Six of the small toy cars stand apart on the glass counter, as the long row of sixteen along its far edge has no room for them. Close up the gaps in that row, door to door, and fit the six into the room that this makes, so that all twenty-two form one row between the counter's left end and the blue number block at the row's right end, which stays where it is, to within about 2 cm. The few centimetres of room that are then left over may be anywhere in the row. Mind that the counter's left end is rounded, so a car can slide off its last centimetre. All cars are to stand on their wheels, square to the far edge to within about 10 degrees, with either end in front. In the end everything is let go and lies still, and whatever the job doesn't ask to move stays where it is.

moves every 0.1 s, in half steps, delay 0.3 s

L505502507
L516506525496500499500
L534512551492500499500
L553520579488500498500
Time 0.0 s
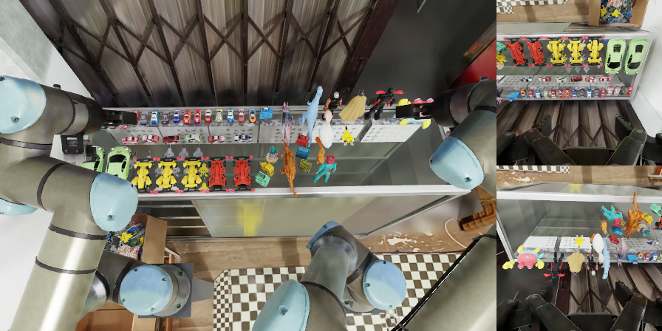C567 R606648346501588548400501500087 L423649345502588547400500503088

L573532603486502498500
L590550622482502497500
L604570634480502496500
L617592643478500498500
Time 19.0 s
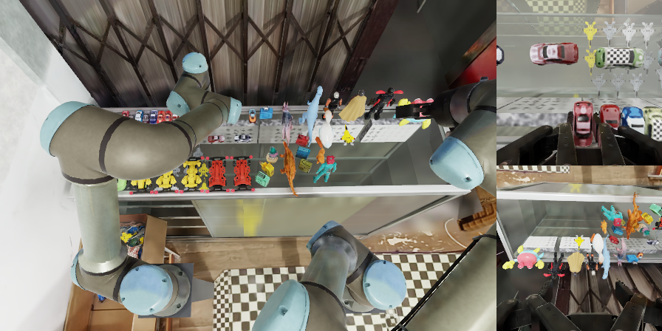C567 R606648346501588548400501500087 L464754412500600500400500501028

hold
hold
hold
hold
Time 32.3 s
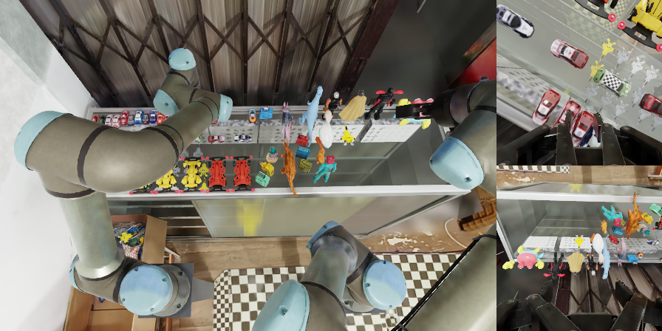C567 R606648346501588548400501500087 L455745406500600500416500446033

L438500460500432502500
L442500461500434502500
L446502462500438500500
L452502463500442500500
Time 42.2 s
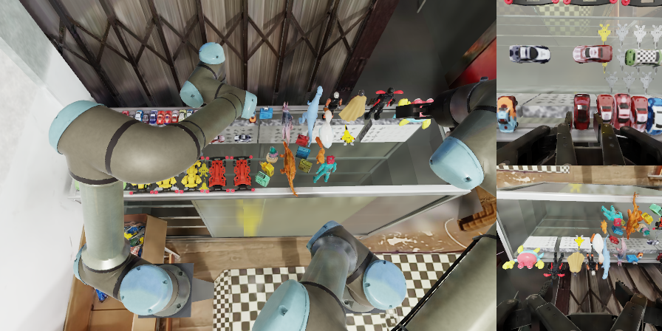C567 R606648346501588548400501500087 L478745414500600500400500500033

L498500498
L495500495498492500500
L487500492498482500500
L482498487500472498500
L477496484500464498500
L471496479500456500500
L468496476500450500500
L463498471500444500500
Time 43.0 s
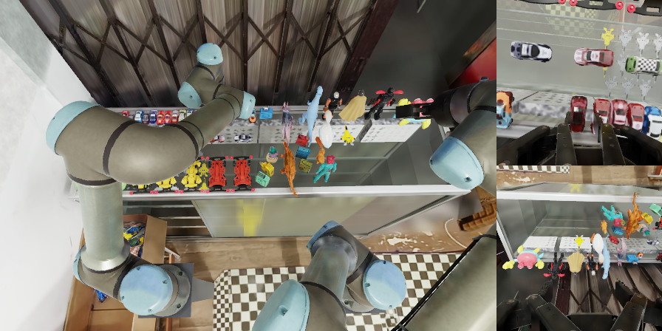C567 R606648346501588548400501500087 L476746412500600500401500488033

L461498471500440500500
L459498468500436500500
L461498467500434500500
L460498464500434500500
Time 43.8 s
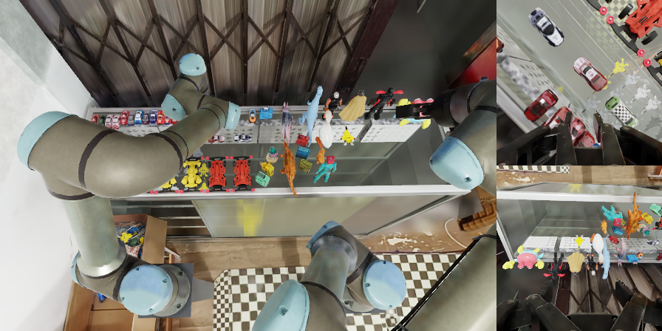C567 R606648346501588548400501500087 L462745400500600499439499421033

L467500468500446500500
L470500472500452500500
L476500475500458500500
L479500480500464500500
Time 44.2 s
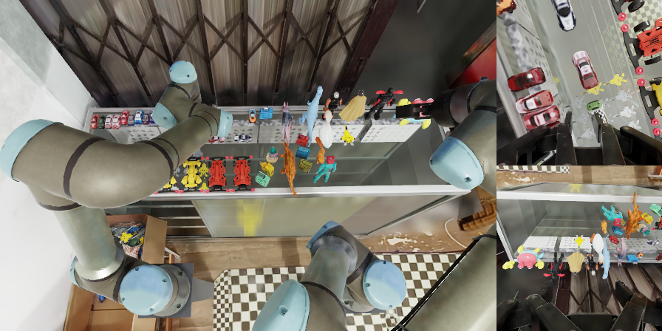C567 R606648346501588548400501500087 L455746394500600499474499403033

L485500483500474500500
L490498490502484498500
L495498495502494498500
hold
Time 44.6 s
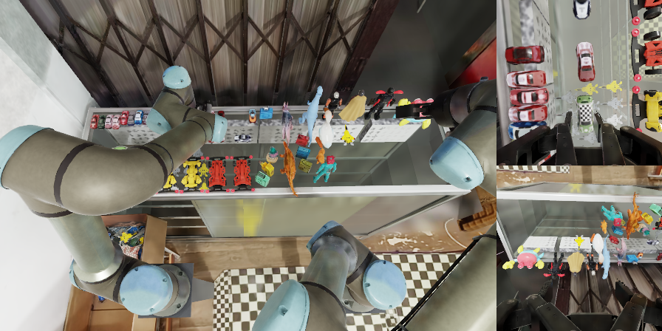C567 R606648346501588548400501500087 L452746390500600499495499400033

hold
hold
hold
L502512498498500500505
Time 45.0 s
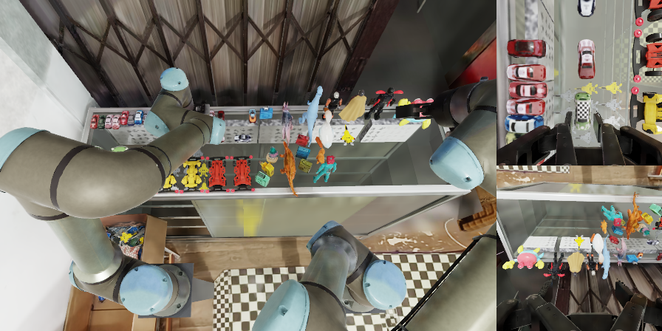C567 R606648346501588548400501500087 L451746390500600500500500400033

L502524498498500502505
L502524498498500502505
L500522500
L500526500
L500534500
L500528498
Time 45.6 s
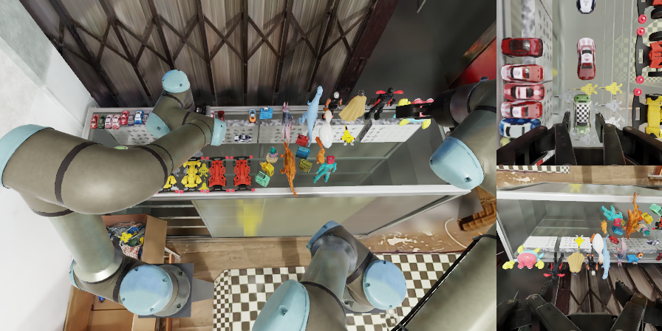C567 R606648346501588548400501500087 L451749390500600499500499400038

L500518498
L500510498
L500506500500500500489
L500504500500500500489
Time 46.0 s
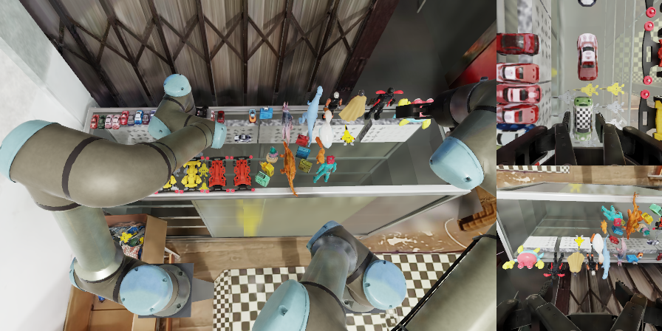C567 R606648346501588548400501500087 L451753389500600499500499400038

L500502500500500500489
hold
hold
hold
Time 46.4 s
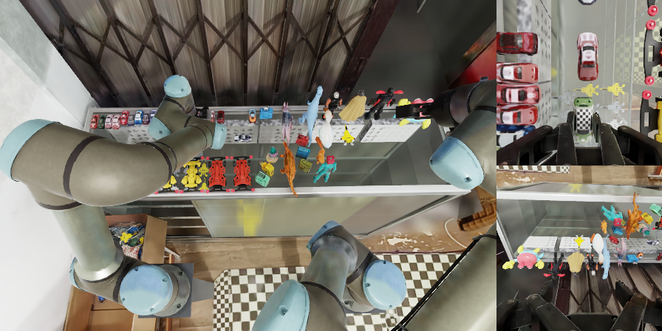C567 R606648346501588548400501500087 L451754390500600500500500400028

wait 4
L500484498
L500466498
L513448508
L525442519
L522462516
L509482508
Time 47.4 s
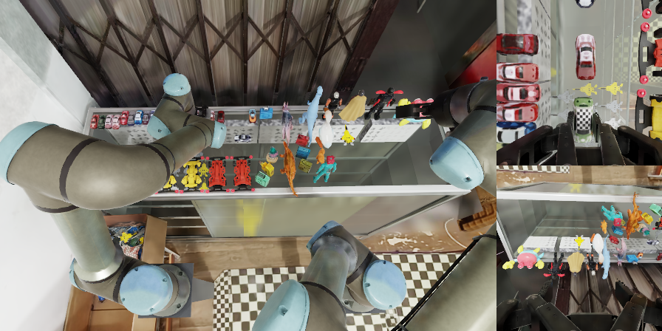C567 R606648346501588548400501500087 L451751389500600499500499400028

hold
hold
L502498502
L507498505500508500500
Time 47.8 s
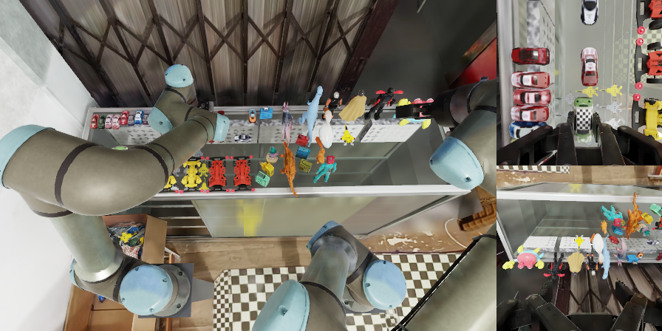C567 R606648346501588548400501500087 L454745391500600499500499400028

L514498511500518500500
L522500516500530500500
L527500521500536500500
L532500526500544500500
L537500529500550500500
L541500532500556500500
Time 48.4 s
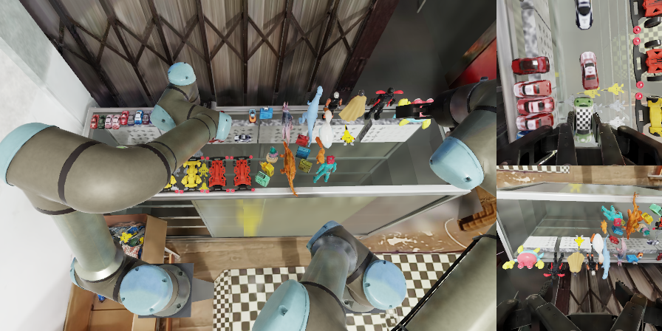C567 R606648346501588548400501500087 L457744393500600500487499401028

L545502532500560500500
L547502533500564500500
L549502533500566500500
L551502532498566500500
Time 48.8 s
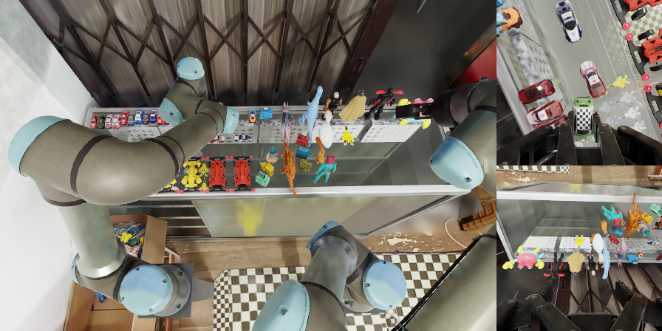C567 R606648346501588548400501500087 L463744399500600500456500410028

L553502532498566500500
L552504530500566500500
L550504527500564500500
L546504525500560500500
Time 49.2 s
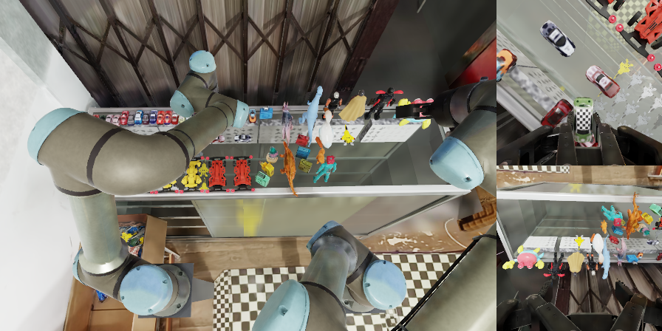C567 R606648346501588548400501500087 L472744405500600500424499436028

L544504524500554500500
L539504519500550500500
L536504517500542500500
L528502513500534500500
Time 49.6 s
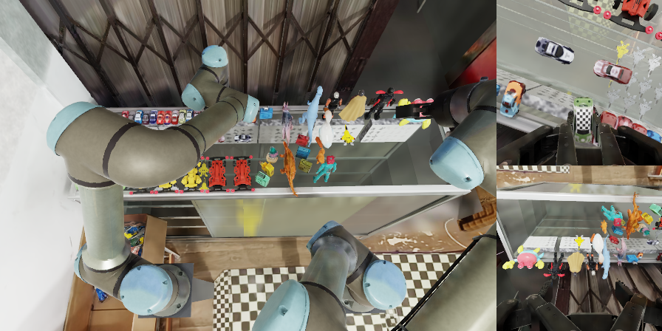C567 R606648346501588548400501500087 L481745410500600500404500470028

L523502510500526500500
L513502504500516500500
L506502501500508500500
hold
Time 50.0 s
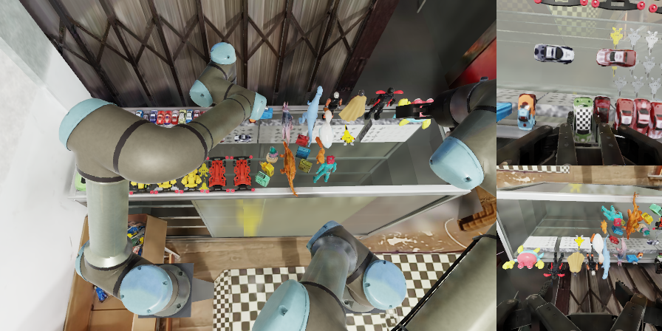C567 R606648346501588548400501500087 L487745413500600500400500496028

hold
hold
hold
L502514500
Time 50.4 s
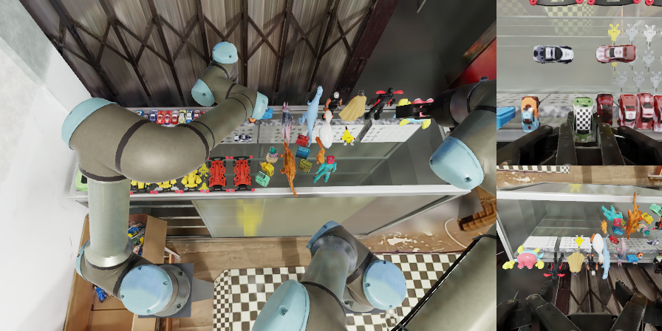C567 R606648346501588548400501500087 L488745414500600500400500501028

L502526498
L502534498
L500532498
L500524500
L496518499
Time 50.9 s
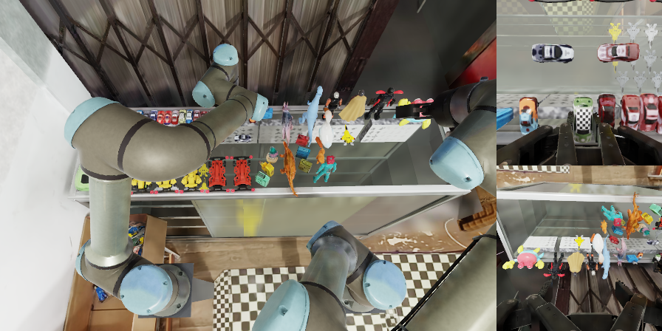C567 R606648346501588548400501500087 L488748413500600500400500501028

L492514501
L486512499
L480508500
L486504499
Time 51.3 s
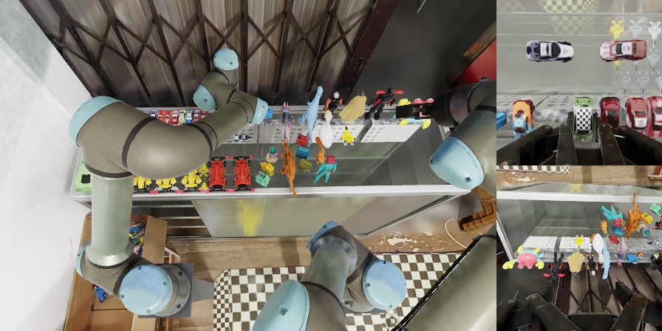C567 R606648346501588548400501500087 L488753413500600500400500501028

L492500501
L498498502498498500505
L498498502498498500505
L498498502500500500505
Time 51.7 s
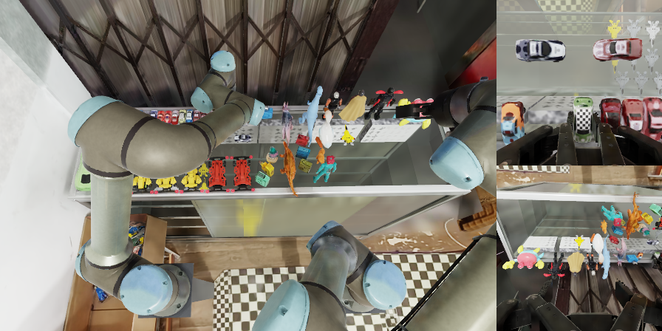C567 R606648346501588548400501500087 L486754413500600500400500501028

hold
hold
hold
hold
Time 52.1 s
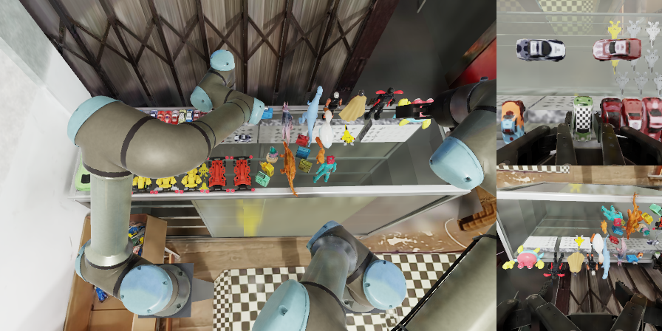C567 R606648346501588548400501500087 L485754413500600500400500501033

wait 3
L502488500
L500476500
L500458500
L500450500
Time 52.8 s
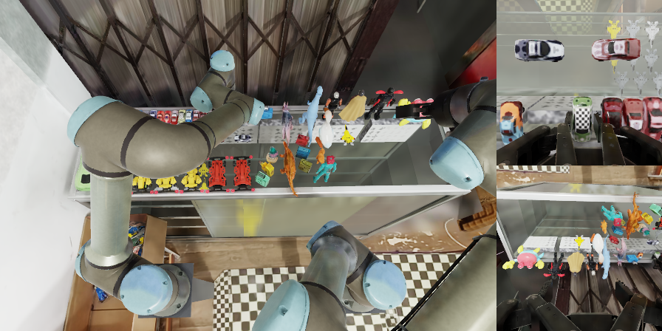C567 R606648346501588548400501500087 L485753413500600500400500501033

L500464500
L500486500
hold
hold
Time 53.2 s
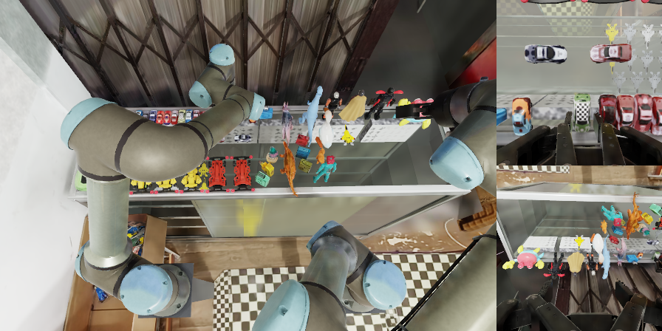C567 R606648346501588548400501500087 L486745413500600500400500501033

L498502500500498500500
L497500495500492500500
L496500491498484500500
L494500487498478500500
L493500484500470500500
L489500482500464500500
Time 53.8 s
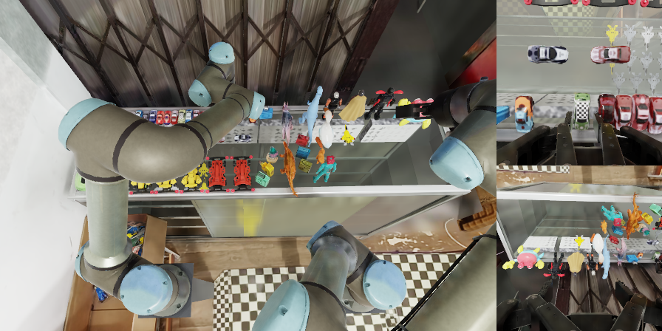C567 R606648346501588548400501500087 L485745413500600500400500498033

L487498479500458500500
L488498476500454500500
L485498471500450500500
L485498471500446500500
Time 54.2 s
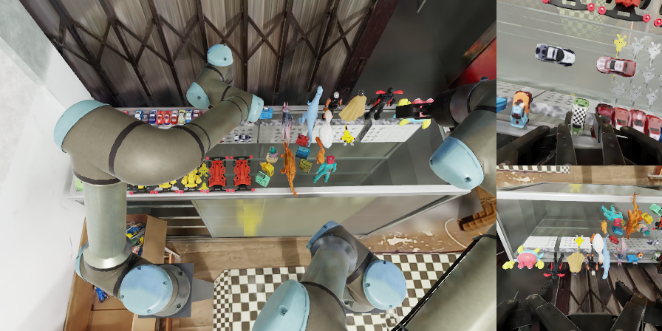C567 R606648346501588548400501500087 L484745410500600499402500479033

L485500469500444500500
L485500469500442500500
L484500467500440500500
L484498467500440502500
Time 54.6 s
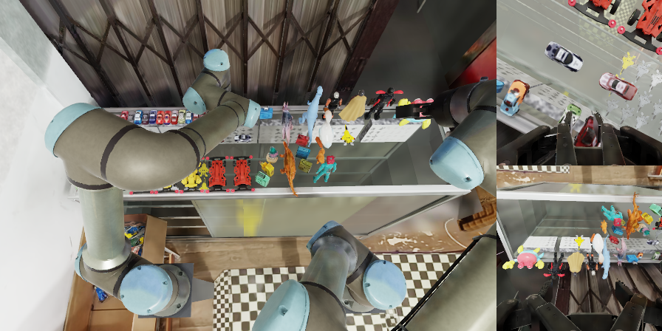C567 R606648346501588548400501500087 L482745405500600499414500449033

L484500467500440502500
L484500467500442500500
L483502469502444500500
L483500469502448500500
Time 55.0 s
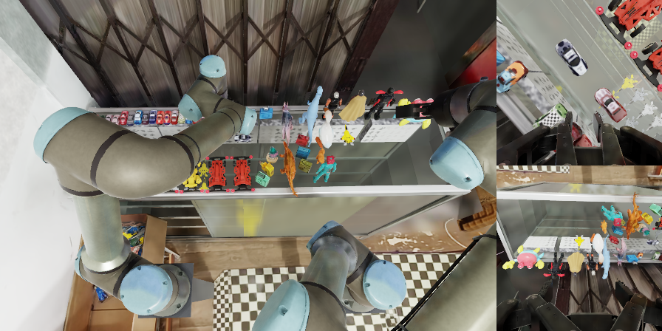C567 R606648346501588548400501500087 L478745398500600499444499417033

L485500471500450500500
L487500473500454500500
L488502477500460500500
L487502479500466500500
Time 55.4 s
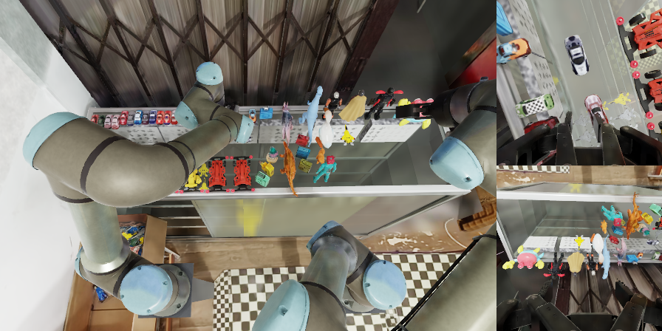C567 R606648346501588548400501500087 L476745393500600500475500403033

L491500484500472500500
L494500487500480500500
L495500493500488500500
L499502496
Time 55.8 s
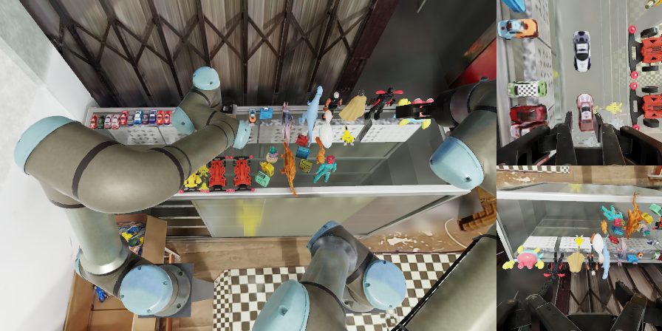C567 R606648346501588548400501500087 L474746389500600500496500400033

L498500500
hold
hold
hold
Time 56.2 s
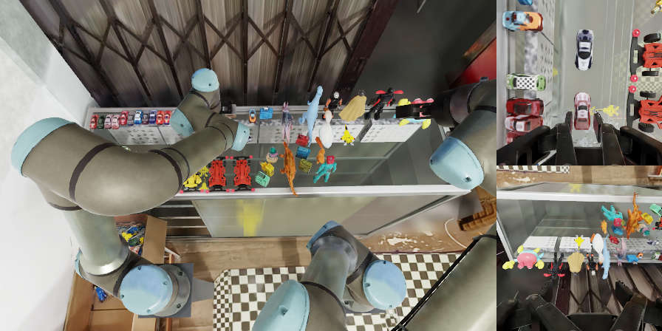C567 R606648346501588548400501500087 L473745388500600500503500400033

L500512498500500500505
L500524498500500500505
L500524498500500500505
L500526500
L500528500
L500534498
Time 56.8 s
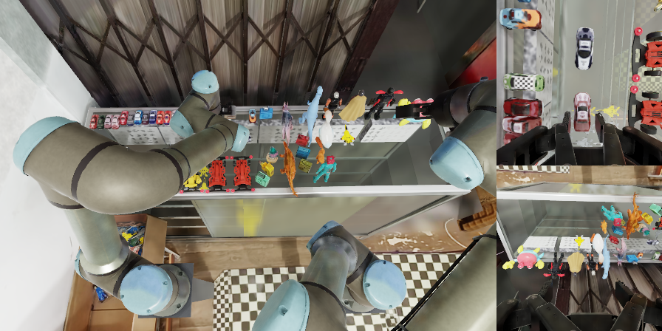C567 R606648346501588548400501500087 L473748388500600500503500400038

L500526498
L500518498
L500512500
L500506498500500500489
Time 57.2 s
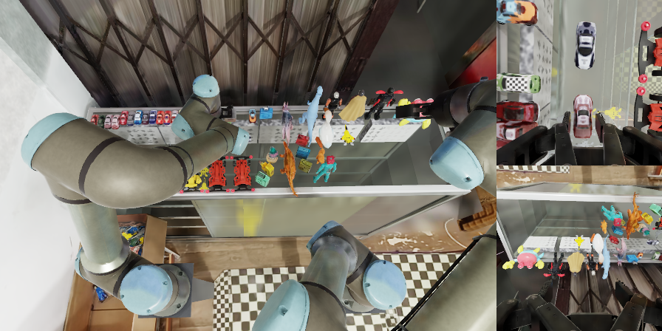C567 R606648346501588548400501500087 L473753388500600500503500400038

L500504498500500500489
L500502498500500500489
hold
hold
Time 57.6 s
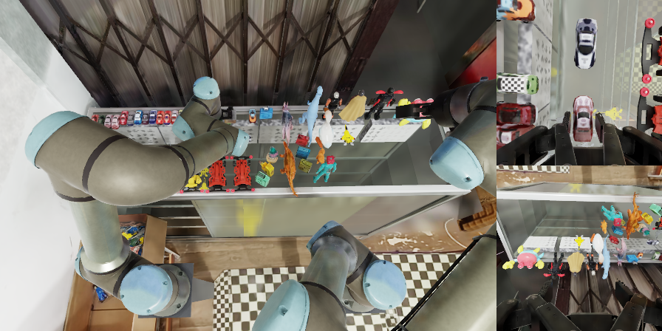C567 R606648346501588548400501500087 L473754388500600500503500400033

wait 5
L500484500
L500466500
L510446512
L520442524
L517462521
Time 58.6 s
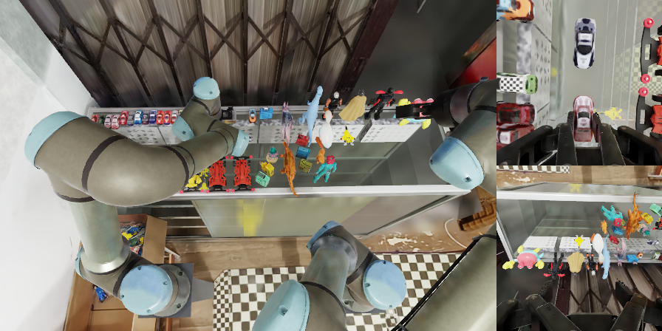C567 R606648346501588548400501500087 L473753388500600500503500400028

L506484509
hold
hold
L502498502
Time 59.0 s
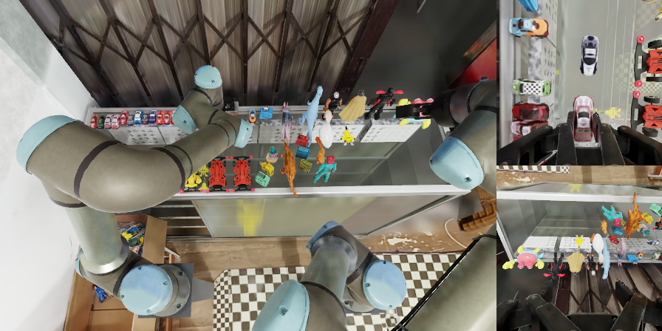C567 R606648346501588548400501500087 L476745390500600500503500400028

L503498505500506500500
L506498509500516500500
L512500514500526502500
L515502517500532502500
L519502520500538500500
L518502524500544500500
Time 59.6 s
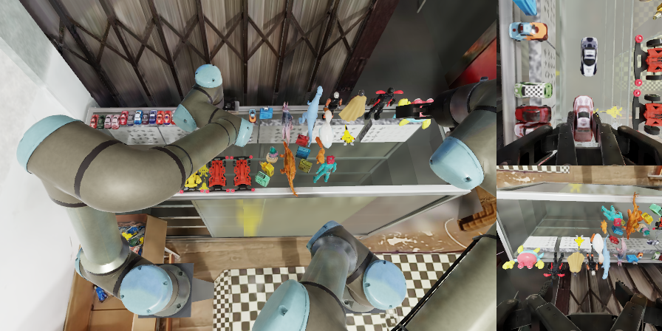C567 R606648346501588548400501500087 L476744392500600500497500400028

L522502526498550500500
L523502529500554502500
L525502529500558500500
L527502529500560500500
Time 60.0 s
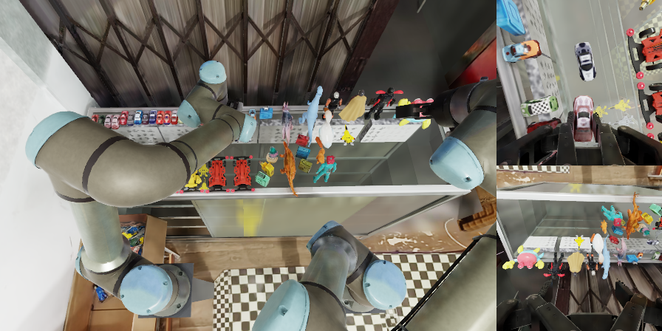C567 R606648346501588548400501500087 L480744396500600500469500405028

L527502531498562500500
L527504529498562500500
L527504529500562500500
L527504529500562500500
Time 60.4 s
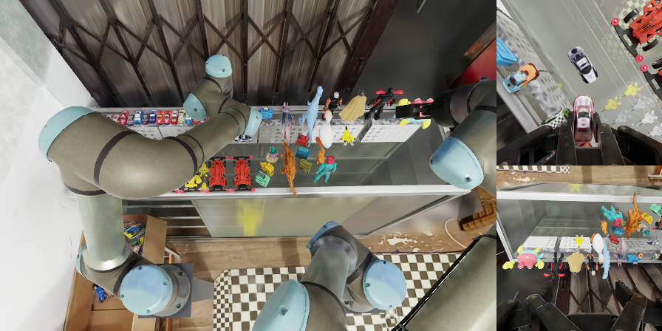C567 R606648346501588548400501500087 L484744401500600500440500420028

L527504529500560502500
L526506527500558502500
L524506523500554500500
L520504522500550500500
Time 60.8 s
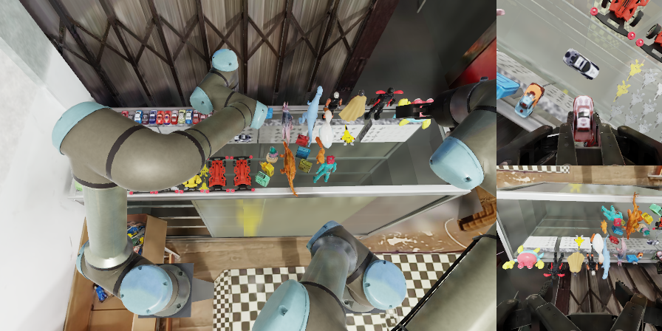C567 R606648346501588548400501500087 L489745406500600500413500450028

L519504520500544500500
L517504517500536500500
L514504513500530500500
L510504510500522500500
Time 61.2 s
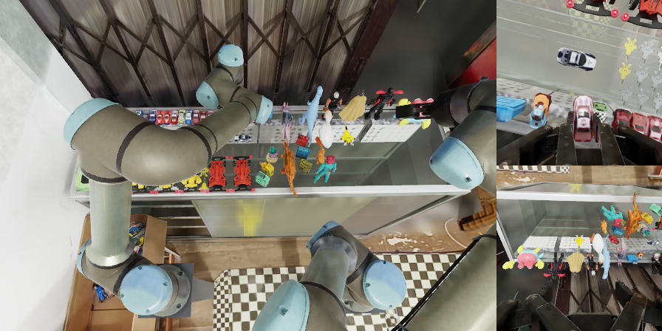C567 R606648346501588548400501500087 L493745411500600500402500482028

L507504505500514500500
L504504503
hold
hold
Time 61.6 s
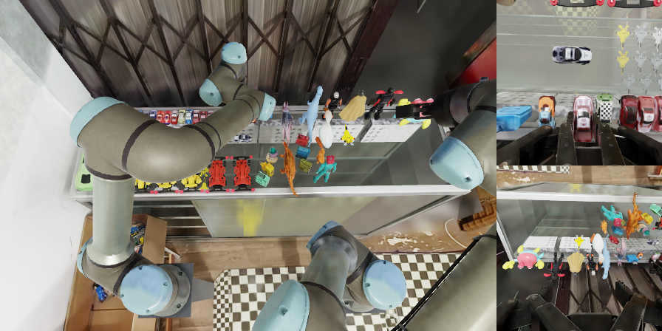C567 R606648346501588548400501500087 L495745413500600500400500500028

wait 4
L500512500
L500524500
L498534498
L499534496498500502500
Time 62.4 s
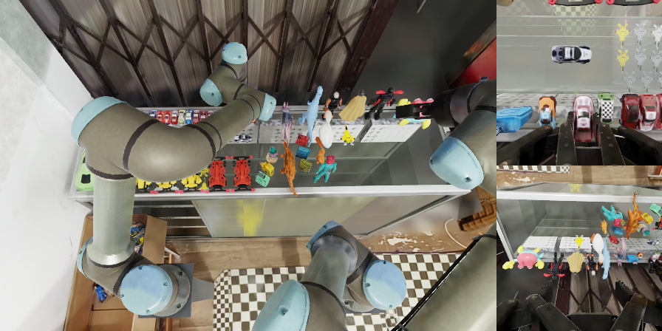C567 R606648346501588548400501500087 L496746414500600500400500501028

L499524496
L494518499
L490514500
L484512499
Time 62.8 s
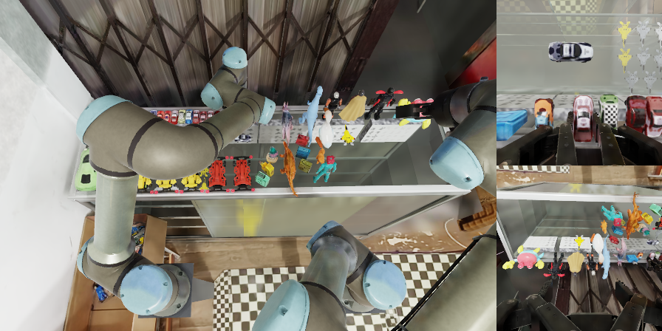C567 R606648346501588548400501500087 L496752413500600500400500501028

L480508498
L482504499
L488500500
L494498499500500500505
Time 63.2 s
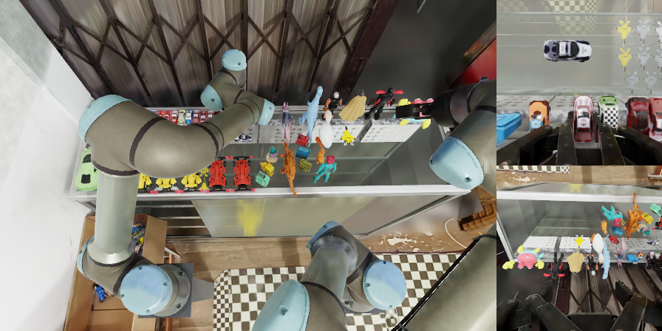C567 R606648346501588548400501500087 L494754413500600499400500501028

L496498499500500500505
L498498500500500500505
hold
hold
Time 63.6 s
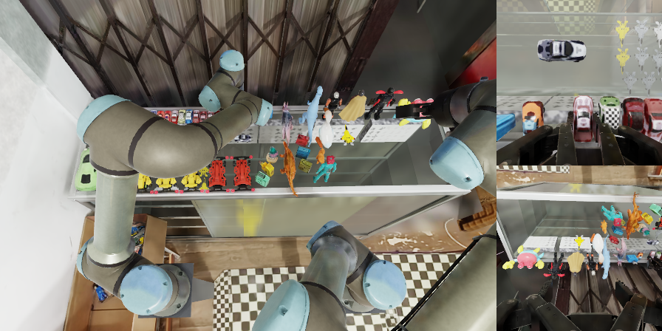C567 R606648346501588548400501500087 L493754413500600499400500501032

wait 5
L498488500
L498476500
L500458502
L502448502
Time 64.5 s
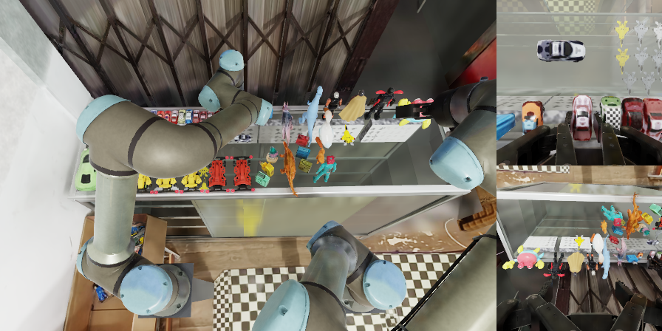C567 R606648346501588548400501500087 L493753413500600499400500501033

L502462502
L502484502
hold
hold
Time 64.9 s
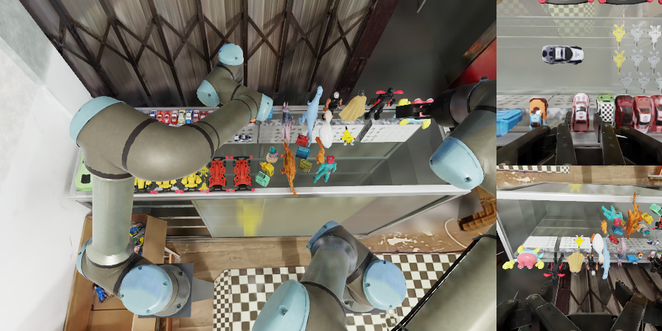C567 R606648346501588548400501500087 L492747413500600499400500501033

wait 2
L502502500
L503500496500494500500
L503500494500488500500
L504500489500480500500
L507498485500476500500
L509498481500470500500
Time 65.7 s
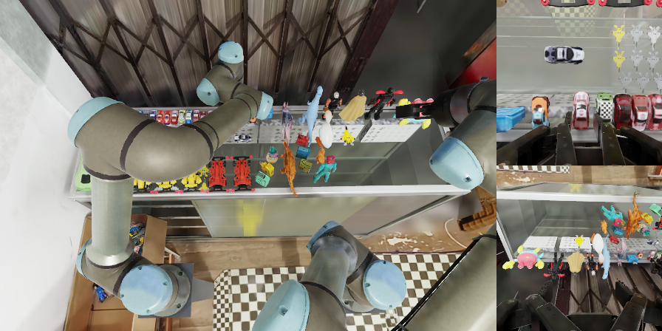C567 R606648346501588548400501500087 L493746413500600499400500499033

L510498479500464500500
L510498477500460500500
L511496475500456500500
L511498474500452500500
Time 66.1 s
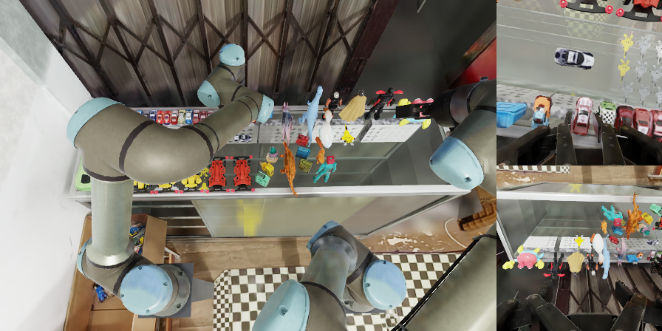C567 R606648346501588548400501500087 L494746411500600499402500483033

L509498471502450500500
L510498469502448500500
L510498469500448500500
L510498469500446500500
